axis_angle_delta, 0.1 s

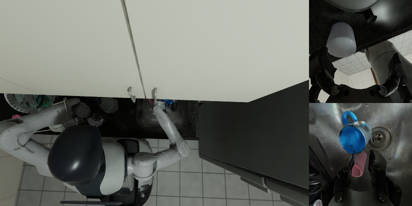R 420 -361 145, 26 -20 -95, -95 13 -28, 33. L 276 118 305, -13 -17 -98, -33 -92 20, 119. Camera 158 -301 1424, 22 1 -98, 4 -100 0

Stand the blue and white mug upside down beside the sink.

right position: 0.6 -0.6 0.0; rotation: 0.47 0.46 -0.75 8.0; gripper: 3.4
left rotation: 0.76 -0.59 -0.25 0.1; gripper: 11.9
